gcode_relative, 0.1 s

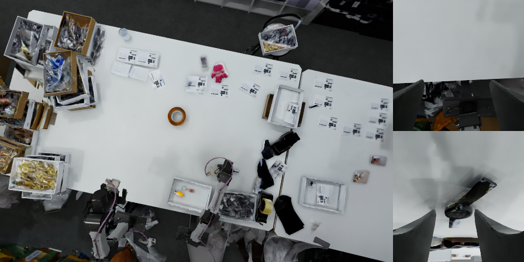R 512 -384 14, 6 -19 -98, 97 23 1, 52. L 280 272 307, 48 -2 -88, -2 -100 1, 87. Camera 658 -103 1503, 5 2 -100, 23 -97 0

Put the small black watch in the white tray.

T1 G91 G1 X1.3 Y-0.1 Z-0.3 A0.0 B-0.3 C0.0 S12.4
